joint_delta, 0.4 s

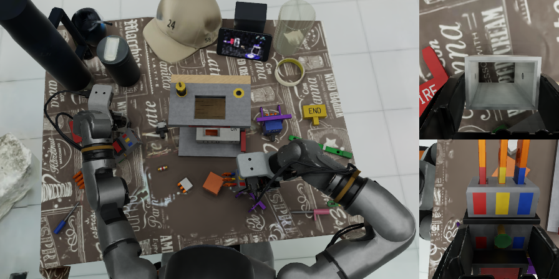R joints -82 -75 75 -21 54 30 60, 216 -74 124, -18 50 -85, 98 14 -12, 44. L joints -70 40 -13 57 7 70 -47, 390 280 49, 38 -3 -92, -8 -100 0, 54. Camera 103 1 873, 27 2 -96, 1 -100 -2

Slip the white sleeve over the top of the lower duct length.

R500500500500500500500456 L500498496500501497499458
